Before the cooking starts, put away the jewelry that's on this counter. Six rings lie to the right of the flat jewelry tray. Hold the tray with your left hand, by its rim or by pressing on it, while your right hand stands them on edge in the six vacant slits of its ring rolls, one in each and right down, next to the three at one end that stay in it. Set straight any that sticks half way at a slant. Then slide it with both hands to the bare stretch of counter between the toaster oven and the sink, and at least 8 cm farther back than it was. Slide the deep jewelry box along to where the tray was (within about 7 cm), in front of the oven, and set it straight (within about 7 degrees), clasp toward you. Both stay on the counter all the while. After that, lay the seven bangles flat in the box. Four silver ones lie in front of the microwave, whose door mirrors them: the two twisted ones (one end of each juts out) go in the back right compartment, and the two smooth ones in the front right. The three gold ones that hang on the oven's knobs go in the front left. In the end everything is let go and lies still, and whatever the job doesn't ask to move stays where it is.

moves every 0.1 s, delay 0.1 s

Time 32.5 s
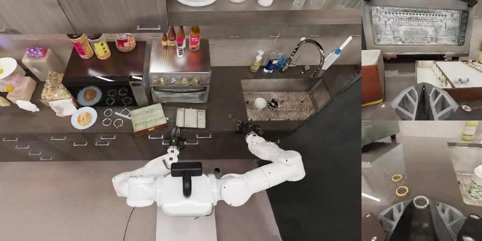C562 R609809413484547587598500518024e627715308 L496803402513507599599500487000e421780300

R501485500
R500494500
hold
hold
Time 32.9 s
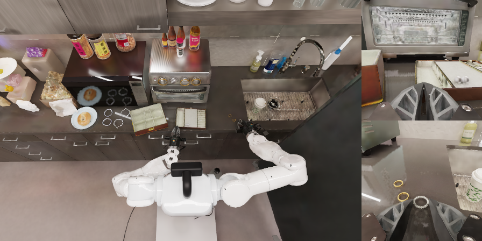C562 R609805413484547587598500518024e629714304 L496803402513507599599500487000e421780300

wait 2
R496493500500498496490
R493486500500495493490
R480484500500485479490
R469487499498477465490
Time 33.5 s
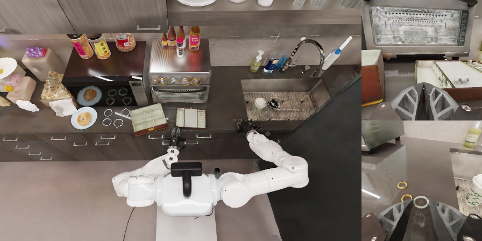C562 R607802412483549585596489525024e628712302 L496803402513507599599500487000e421780300

R462486499497473461490
R462485499498472461490
R463488498498472461490
R461489498497471461490
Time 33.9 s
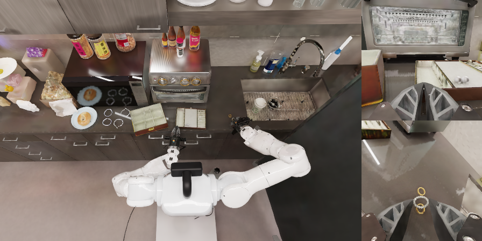C562 R594797412483560578567449554024e623699310 L496803402513507599599500487000e421780300

R460491498497470462490
R459492500498469464490
R459496499497467465490
R458499497495466466490e435470529
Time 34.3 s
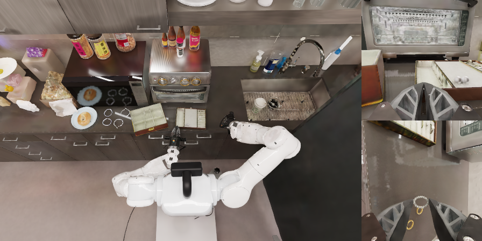C562 R577793411488571569494430571024e602680325 L496803402513507599599500487000e421780300

R458501498495465467490
R458502498494464468490
R458504498493463469490
R456504500494462470490
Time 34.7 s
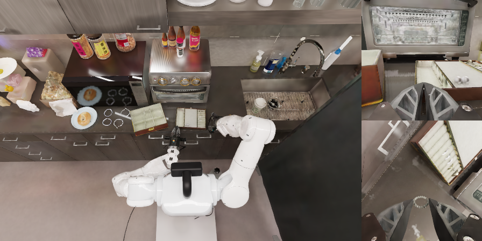C562 R562794409492580559437450559024e578671333 L496803402513507599599500487000e421780300

R457505500494463470490
R457506500493464470490
R465509501495475480490
R474512501498487491490
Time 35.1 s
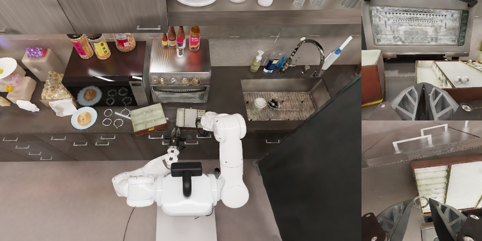C562 R544796408501588548401494513024e550671335 L496803402513507599599500487000e421780300

R485511500499495496490
R490508500
R495508501e508506507 L500502500
R498510501e511507508 L500503500
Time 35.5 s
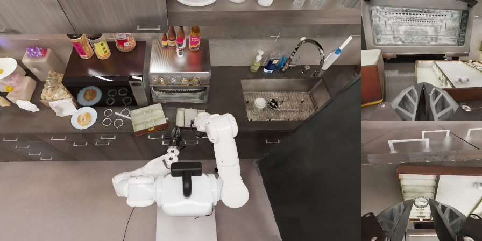C562 R538800408503588547400501505024e544674337 L496803402513507599599500487000e421780300

R498508500 L500503500
R498506500 L500503500
R498504502 L500503500
R499503504 L500503500
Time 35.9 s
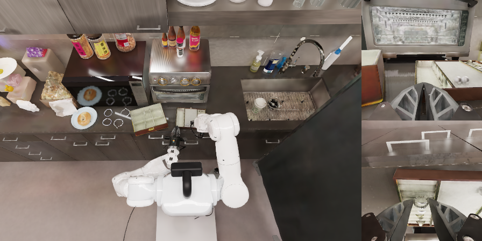C562 R538803408503588547400501505024e546676339 L496803402513506599599500487000e421780300

R499503501e507503503 L500503500
R499503497e507501502 L500503500
R498503498 L500503500
R498504500 L500503500
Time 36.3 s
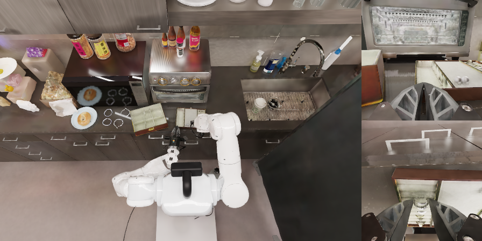C562 R538803409503588548400501505024e548677340 L496803402513506599599500487000e421780300

R498504500 L500503500
R499504500 L500503500
R499502500500500501514 L500502500
R499500500500500501506 L500501500
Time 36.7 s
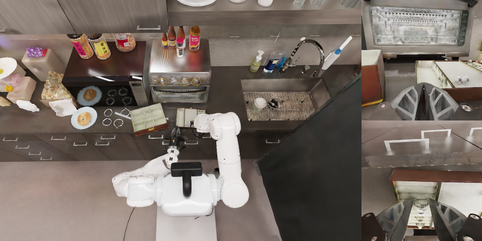C562 R538804409503588547400500505025e548677341 L496803402513506599599500487000e421780300

hold
hold
hold
hold
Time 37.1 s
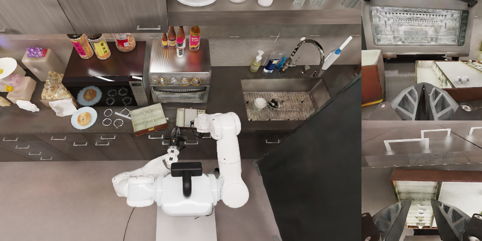C562 R538804409502588547400500505030e548677341 L496803402513507599599500487000e421780300

R499491499
R500482499
R511478502502511508500
R522480502504521516500
R532487501506529523500
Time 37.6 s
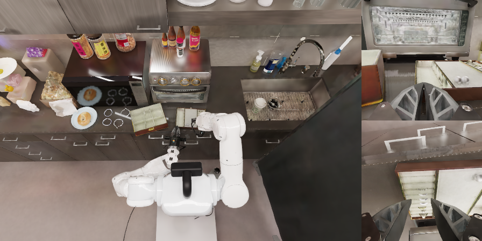C562 R540798409500587549402491515030e554673337 L496803402512507599599500487000e421780300

R537493501507533527500
R540496499506535528500
R539495500506535529500
R538497500505534529500
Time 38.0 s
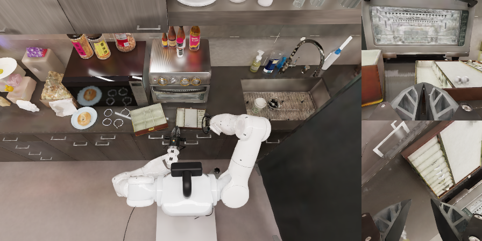C562 R555794411492580559430453554030e578673334 L496803402512507599599500487000e421780300

R538499500504534530500
R536501501504532531504
R536503501504531532500
R535506500502530533500e545530473
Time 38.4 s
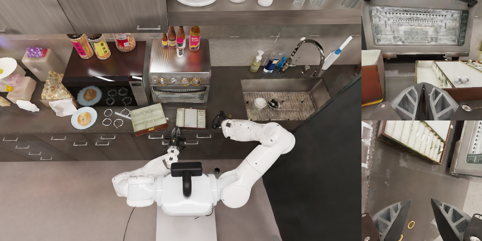C562 R569793412487572568489430571032e603682326 L496803402512507599599500487000e421780300

R535507501502530534500e539532472
R535509502502529535500
R534512501502527536500
R534512501502526536500
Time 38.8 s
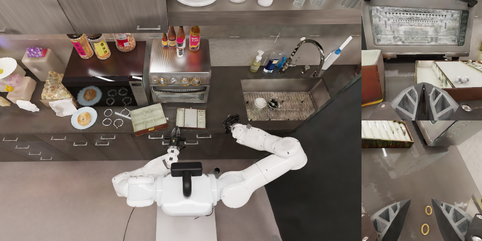C562 R582795412483562576553441561033e620697314 L496803402512507599599500487000e421780300

R533512501502526537500
R532512501502525536500
R531512501502524534500
R523509501501518524500
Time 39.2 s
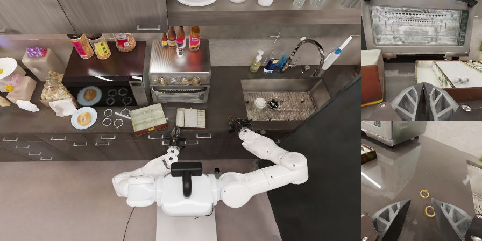C562 R595800413481551584593482532033e628711304 L496803402512507599599500487000e421780300

R515507501500511515500
R506503501500505507500
R504502500
hold
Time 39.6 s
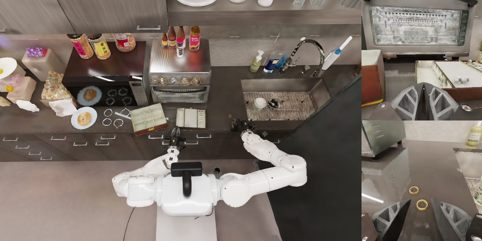C562 R600802414484547587598500518033e629715304 L496803402512507599599500487000e421780300

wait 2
R501510504
R501520508
R499521506
R499515503
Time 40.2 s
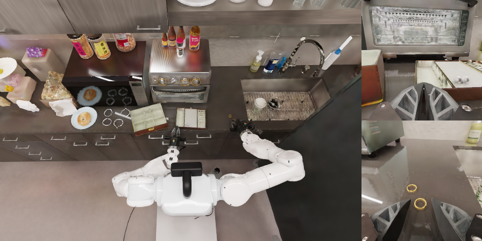C562 R600806416485547587599501517033e627715309 L496803402512507599599500487000e421780300

R499508502
R499505501
R499502501500499500482
R500502500500499500482
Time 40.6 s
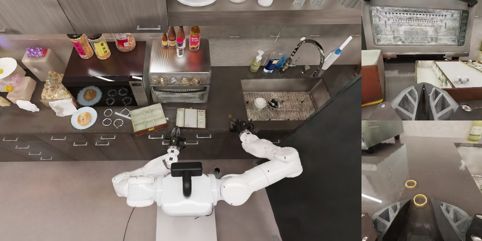C562 R600809416484547587598500518029e625716313 L496803402512507599599500487000e421780300

R500502499500500499489
R500502499500500499494
R498492499499499500494
R498482499499499500494
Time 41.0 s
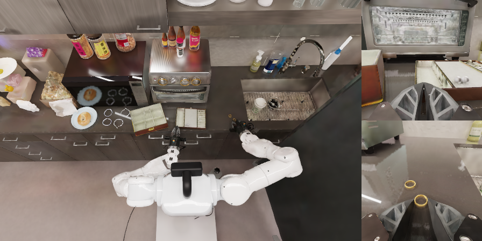C562 R600809416484547587598500518021e626716312 L496803402512507599599500487000e421780300

R500484501501500500505
R500495500
hold
hold
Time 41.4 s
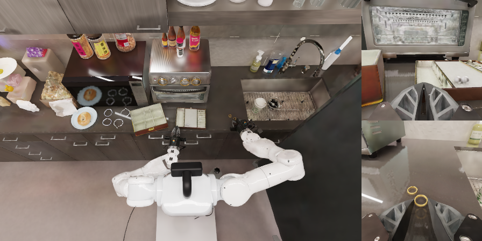C562 R600805416484547587598500519021e627714309 L496803402512507599599500487000e421780300

hold
R498493499500498497500
R495486499500496493500
R483484498499486478500
R472486496498476465500
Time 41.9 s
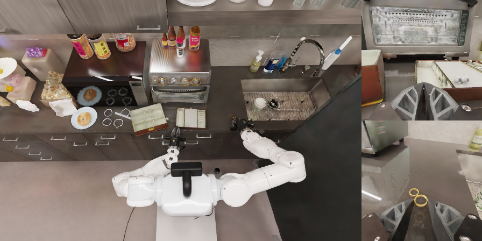C562 R598802416484550585596489525021e627712308 L496803402512507599599500487000e421780300

R466485496498473462500
R467486495498473461500
R466487495497472461500
R466488495497471461500
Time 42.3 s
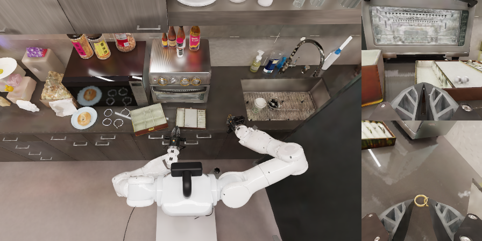C562 R585797413484561577560444557021e621699314 L496803402512507599599500487000e421780300

R466491494498470462500
R466493493497469463500
R465496493496467465500e442461529
R464496495496466466500
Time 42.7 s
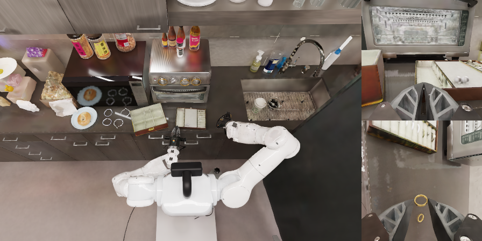C562 R572793411488572569494430572021e603682325 L496803402512507599599500487000e421780300

R466500494495465467500
R464501494495464468500
R464502495494464469500
R463502495493463469500
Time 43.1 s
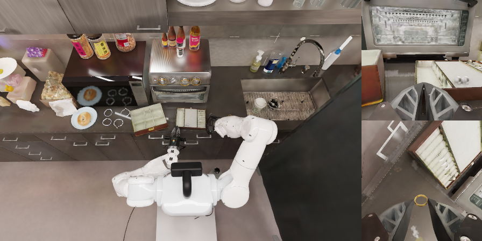C562 R557794407492581558430454555021e577671333 L496803402512507599599500487000e421780300

R464502496494463470500
R463503496494463471500
R470507498496475480500
R476510501499487490500
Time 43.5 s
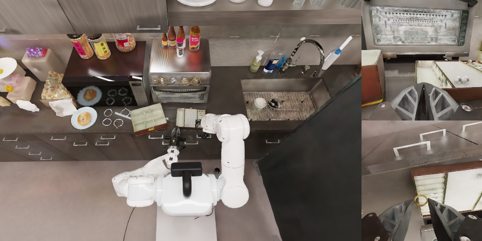C562 R543796404500588548401494513021e553669334 L496803402512507599599500487000e421780300

R486511500499495496500
R491508500
R496507501 L500502500
R498509501 L500503500
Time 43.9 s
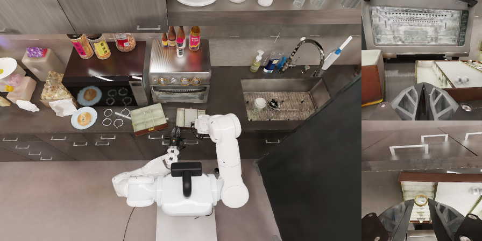C562 R538799404502588547400500505021e546672335 L496803402512507599599500487000e421780300

R499508501e506506507 L500503500
R499506501e507505506 L500503500
R498504503 L500503500
R499503504 L500503500
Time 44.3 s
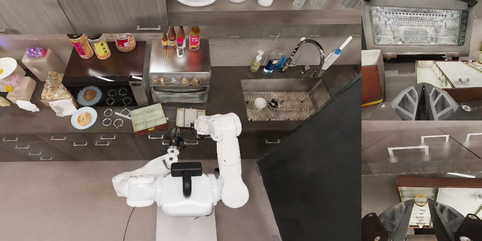C562 R538802404502588547400500505021e547674338 L496803402513506599599500487000e421780300

R499502501 L500503500
R500502497 L500503500
R500502499 L500503500
R500503500 L500503500
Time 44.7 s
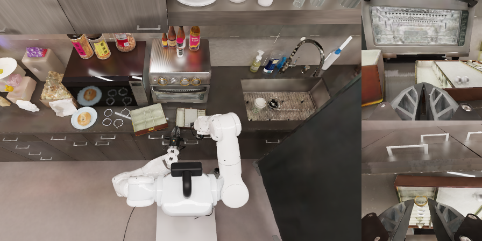C562 R538803405502588547400500505021e548675338 L496803402513506599599500487000e421780300

R500505500 L500503500
R500505500 L500503500
R500502500500500500514e505502502 L500502500
R499499500500500500508e506500501 L500501500
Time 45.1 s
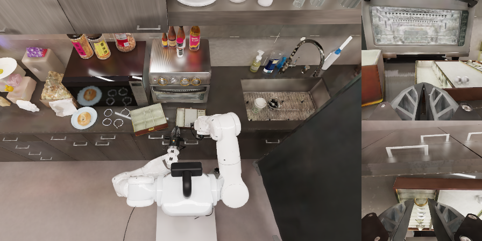C562 R538804405502588547400500505023e548676339 L496803402513506599599500487000e421780300

hold
hold
hold
hold
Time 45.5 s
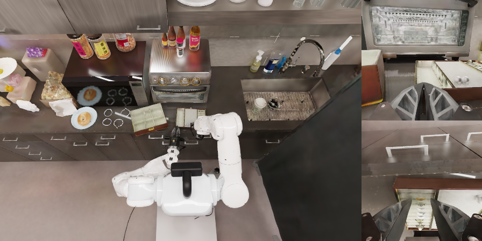C562 R538804405502588547400500505029e549675339 L496803402512507599599500487000e421780300

R500491500
R500482500
R510478504502510508500
R519481506504521517500
R530488508506529524500
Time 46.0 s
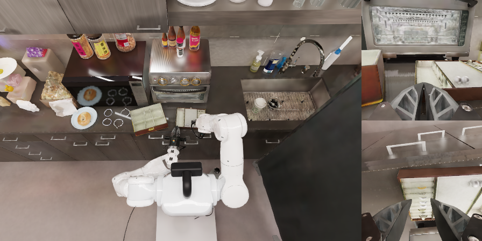C562 R540797406500587548401491515029e555672336 L496803402512507599599500487000e421780300

R534493508507533527500
R537496507506535528500
R535497506506535528500
R534499507505534529500
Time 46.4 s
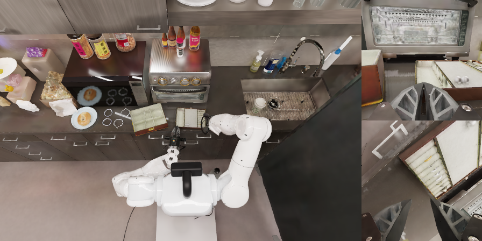C562 R553793411492580559430453554029e579673334 L496803402512507599599500487000e421780300

R533500507504533530500
R534502507504533531505
R532503508504532532505
R531505508503530534500e542531480
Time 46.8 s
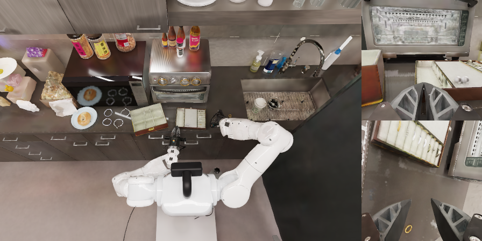C562 R567793414488572568489431571032e602683328 L496803402512507599599500487000e421780300

R530506509503529535500e536532479
R533509508502528534500
R531511507502527536500
R530511508502527537500
